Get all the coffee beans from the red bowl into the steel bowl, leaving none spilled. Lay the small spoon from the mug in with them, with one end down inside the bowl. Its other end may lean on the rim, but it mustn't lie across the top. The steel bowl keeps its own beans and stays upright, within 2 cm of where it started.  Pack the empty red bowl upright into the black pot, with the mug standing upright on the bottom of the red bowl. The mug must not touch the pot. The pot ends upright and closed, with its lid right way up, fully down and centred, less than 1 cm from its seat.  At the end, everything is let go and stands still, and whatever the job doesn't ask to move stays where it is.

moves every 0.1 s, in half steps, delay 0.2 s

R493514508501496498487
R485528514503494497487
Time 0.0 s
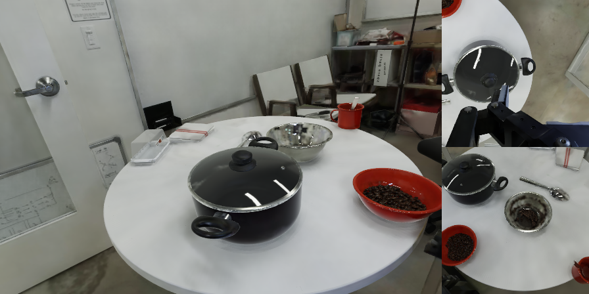C525 R536481337471595486452473417089e661410289

R466558530506486494489
R450584544510478491500
R434614561513472488500
R419634571514466484500
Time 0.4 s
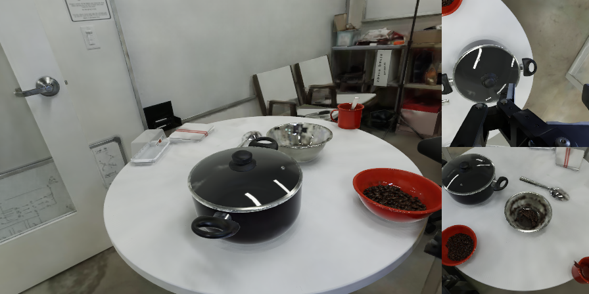C525 R534486339473595487455475414075e655408292

R410642578515464482500
R403642582513462481500
R398642583513460481500
R396642584513460481500
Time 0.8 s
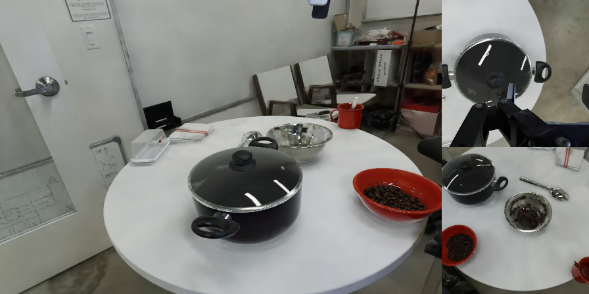C525 R525507349482598490467484407075e636403303

R394642583515460482500
R394644583514460484500
R400634579514464486500
R406624573511466487500
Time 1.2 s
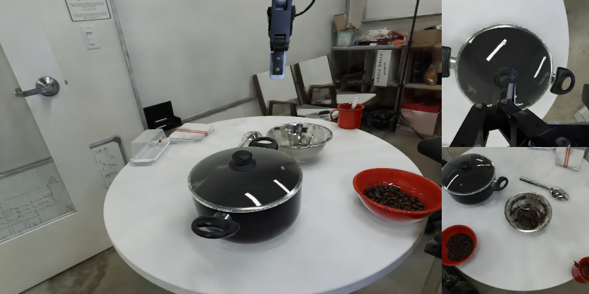C525 R513528359492600495484493402075e611405317

R421594561510474489500
R435570551507478492500
R455536537506486496500
R470514525505490498500
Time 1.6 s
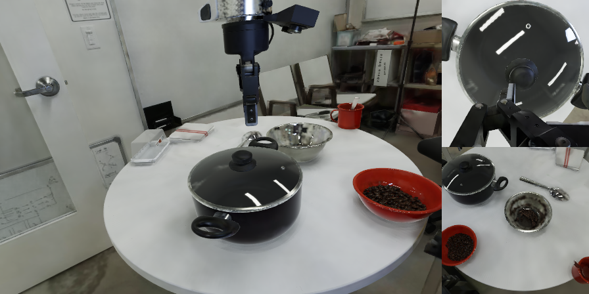C525 R503545367499600498497498400075e593412326

R483498519504494499500
R488492515504494499500
R493490513504496499500
R495492513
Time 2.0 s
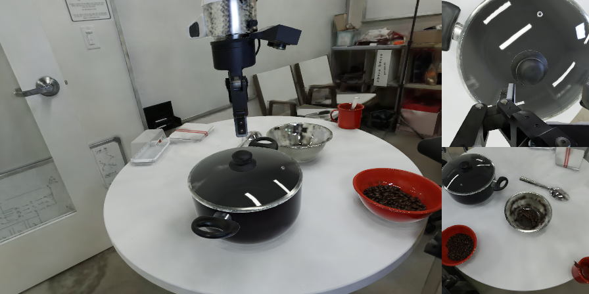C525 R499548369500600499499499400075e589415329

R499494510
R500498506
hold
hold
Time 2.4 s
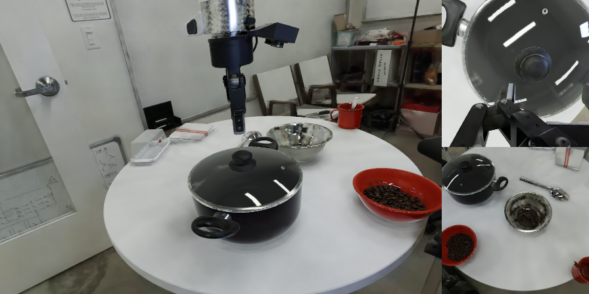C525 R499547370500600500500500400075e588415329

hold
hold
hold
hold
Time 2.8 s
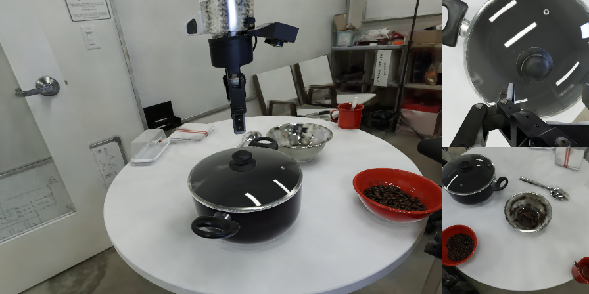C525 R499547370500600500501500400075e588416329

R501514503
R504526506
R505552510
R502566511
R499562510
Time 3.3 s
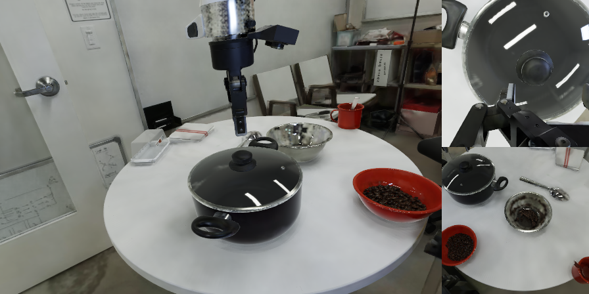C525 R500549370502600500501500400075e587417330

R495558509
R494550506
R492542506
R492534506
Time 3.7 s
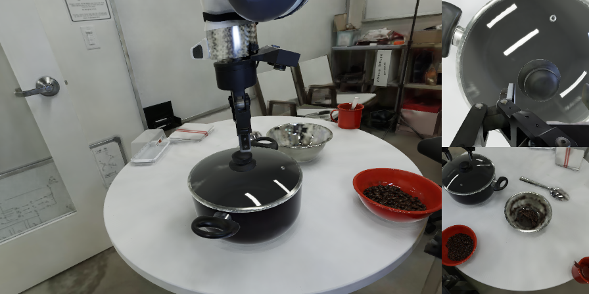C525 R501558371503600500501500400075e583420332

R492526506
R492520506
R492518506
R492518506
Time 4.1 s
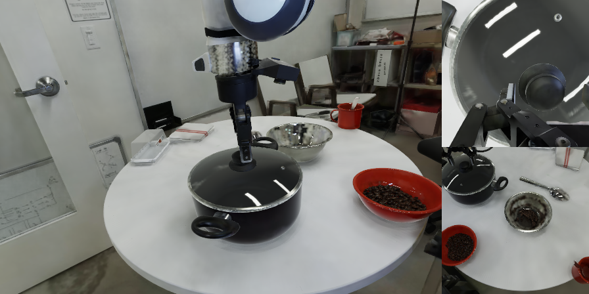C525 R501563371503600500501499400075e581422333

R494520506
R494520504
R494514504
R492508504
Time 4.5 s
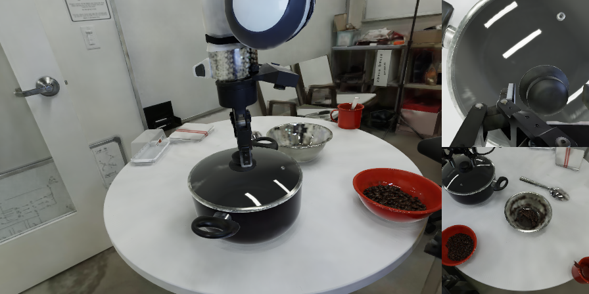C525 R501566371502600500501500400075e580424334

R492504504
R492500504
R494500504
R494500504
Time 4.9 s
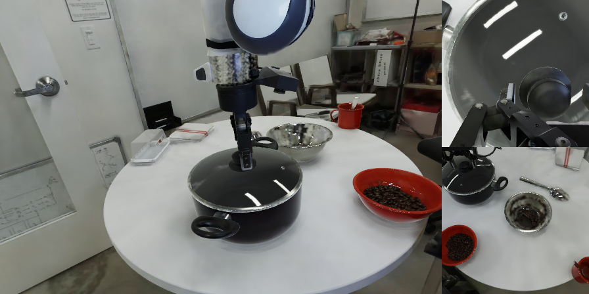C525 R501567371503600500501500400075e579424334

R497502503
hold
hold
R504500499
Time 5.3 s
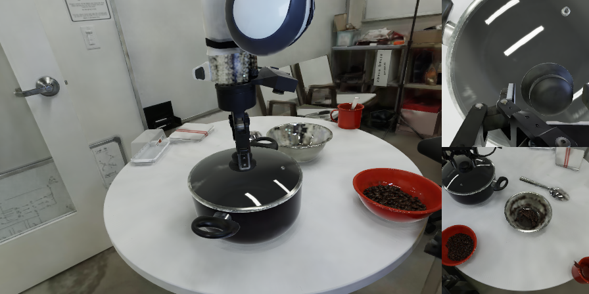C525 R499567372501600500501500400075e579424334

R504500499
R505498498
R503498497
R501498496
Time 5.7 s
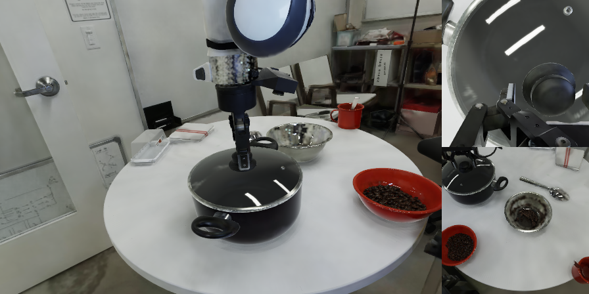C525 R500567372500600500501500400075e579425334

R501496496
R501496496
R501496496
R501496496
R501496498
R501496498
R501496498
R501496498
R501496498
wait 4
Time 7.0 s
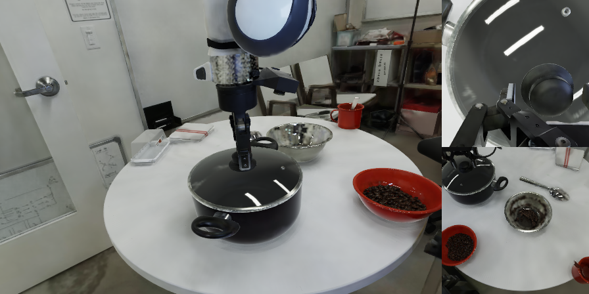C525 R500567372500600500501500400075e579424334

hold
R500500500500500500460
R500500500500500500460
R500500500500500500460
R500500500500500500460
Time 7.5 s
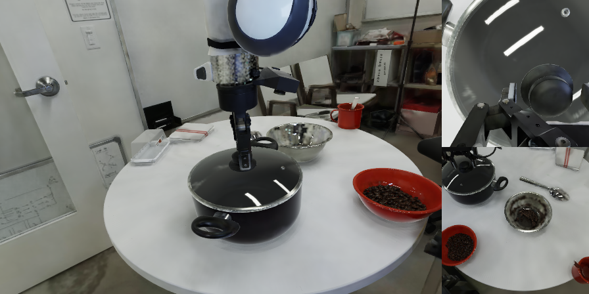C525 R500567372500600500501500400064e579424334

R500500500500500500460
R500500500500500500460
R500500500500500500460
R500500500500500500460
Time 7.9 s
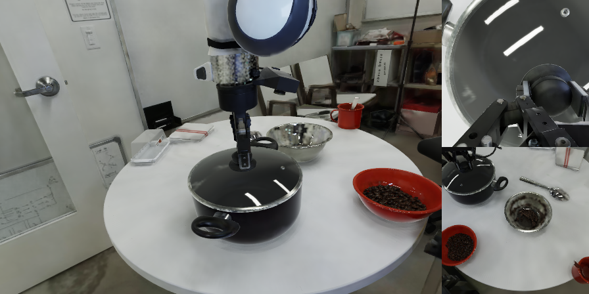C525 R500567372500600500501500400045e579424334

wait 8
R502480501
R503458503
R531428513
R560398523
R582406531
R597426532
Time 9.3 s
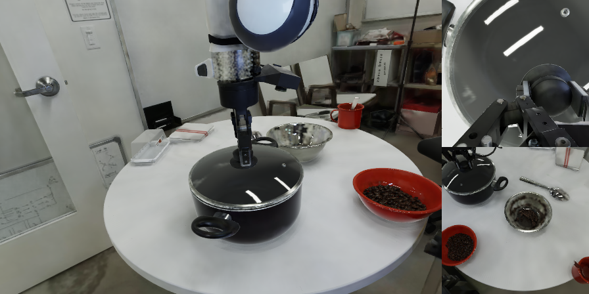C525 R502563373500600500500500400045e583421334

R602452530
R580472520
R573480522
R569482527
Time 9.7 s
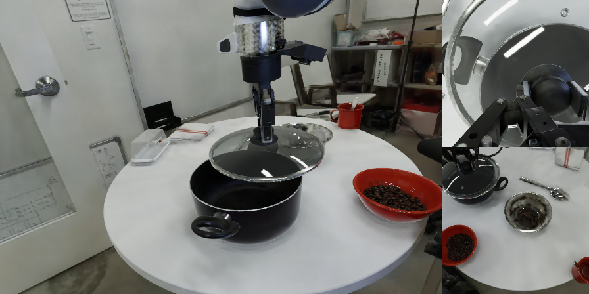C525 R517556379502600500499500400045e592415333

R575482533
R559480530500498506490
R563478531500498506490
R565476532500498506490
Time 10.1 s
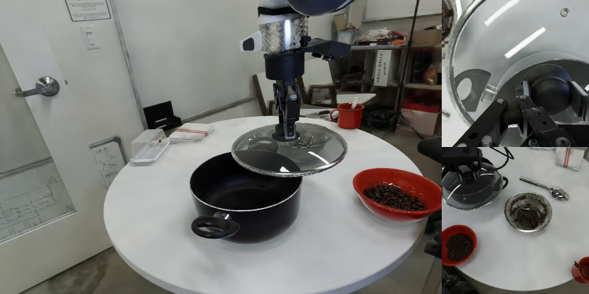C525 R529557382503600500500500400045e597412333

R573476534500498506490
R558476529502498507490
R559476532502500507490
R563478533502500507490
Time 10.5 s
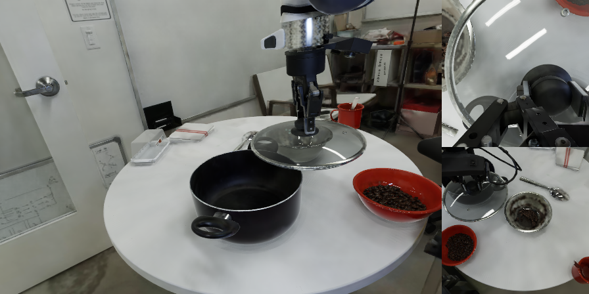C525 R540557387503600499501499400045e601411333

R572478536502500507490
R556478533502500507490
R558480533501500509490
R560482534501498509490
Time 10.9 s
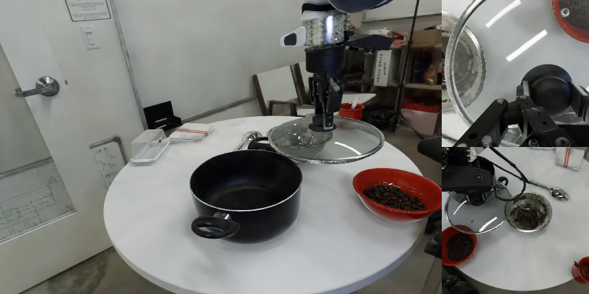C525 R552558390504600500500500400045e605409333

R569484539502498507490
R556484535502498507490
R559486538502500507490
R561490539502500507490
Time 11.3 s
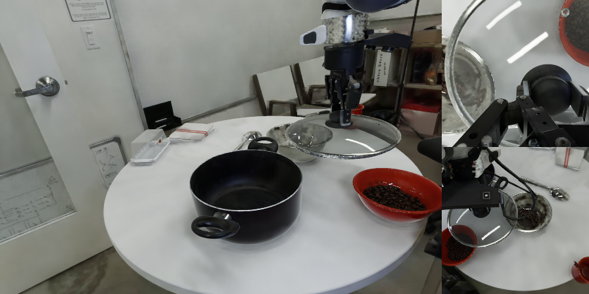C525 R563558394503600499501499400045e609408333

R570494542502500507490
R554492538504500508490
R558494540504500508490
R559496542504500508490
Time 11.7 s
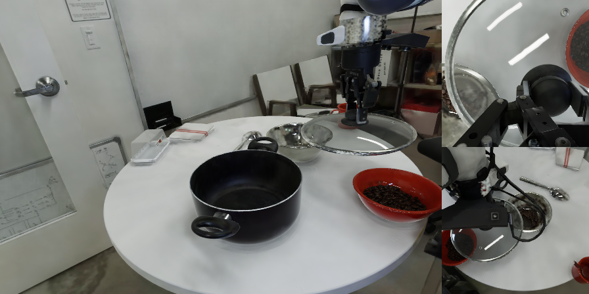C525 R574560398503600499501499400045e611408334

R569500546502500505490
R555498543502500505490
R559504544504500506490
R560512547504498506490
